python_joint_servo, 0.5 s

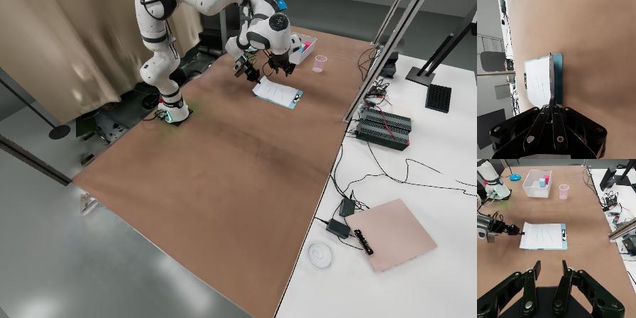R joints 6 9 14 -109 33 124 -88, 559 -200 309, -2 53 -85, 100 3 -1, 52. L joints -76 31 5 -123 80 136 -52, 322 28 39, 74 3 -68, -68 -2 -74, 2. Camera 857 -1151 898, -30 48 -82, 86 51 -1
right.servo_j([0.113, 0.163, 0.249, -1.900, 0.581, 2.161, -1.530])
right.gripper.move(0.052)
left.servo_j([-1.321, 0.538, 0.080, -2.147, 1.399, 2.368, -0.900])
left.gripper.move(0.002)

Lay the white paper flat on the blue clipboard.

right.gripper.move(0.053)
left.servo_j([-1.322, 0.539, 0.079, -2.153, 1.422, 2.374, -0.907])
left.gripper.move(0.000)
